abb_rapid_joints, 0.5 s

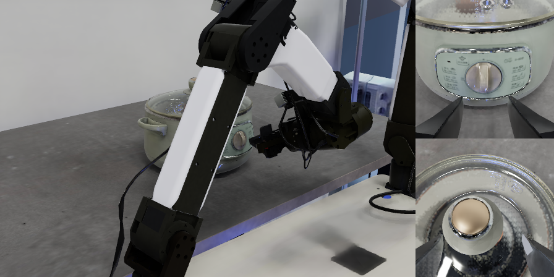R joints 29 85 79 -41 -3 1, 363 -103 215, 54 35 -76, 48 -87 -6, 65. L joints -87 121 82 -43 -73 -82, 197 -82 103, 94 4 -33, 4 -100 -1, 37. Camera -471 596 457, 73 -59 -35, -63 -78 0
T_ROB_R: MoveAbsJ [28.5,84.7,79.3,-41.5,-2.7,0.9], vmax, fine, tool0;
T_ROB_R: g_MoveTo 64.6;
T_ROB_L: MoveAbsJ [-86.6,120.8,81.6,-42.8,-73.1,-81.8], vmax, fine, tool0;
T_ROB_L: g_MoveTo 36.6;

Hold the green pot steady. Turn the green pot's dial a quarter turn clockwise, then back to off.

T_ROB_R: MoveAbsJ [-6.3,76.9,56.2,-29.5,-44.5,16.6], vmax, fine, tool0;
T_ROB_R: g_MoveTo 49.6;
T_ROB_L: MoveAbsJ [-86.6,120.8,81.6,-42.9,-73.2,-81.8], vmax, fine, tool0;
T_ROB_L: g_MoveTo 35.8;
